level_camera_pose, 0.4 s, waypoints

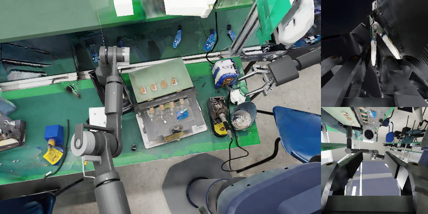R 303 930 326, -92 10 -37, 38 11 -92, 52. L -233 1197 408, -10 99 -5, 98 9 -16, 12. Camera 1226, 0 97 26, 100 0 0
R576732331408510463538511408052 L442799352490599495598509484012

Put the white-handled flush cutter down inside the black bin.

R576732331408510463538511408054 L442800352490599495598509483000
